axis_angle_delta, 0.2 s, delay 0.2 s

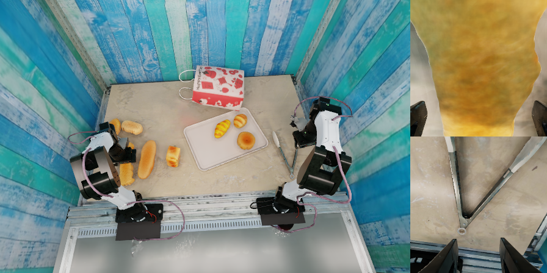R 219 -404 136, -1 0 -100, 22 -98 -1, 34. L 230 385 34, 0 0 -100, 9 -100 0, 86. Camera -190 11 980, 49 -1 -87, -5 -100 -2

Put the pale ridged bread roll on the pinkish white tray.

right position: 0.0 0.0 0.0; rotation: -0.68 0.09 0.73 0.1; gripper: 3.4
left position: -1.3 -0.5 2.5; rotation: -0.37 0.93 0.07 3.6; gripper: 9.1
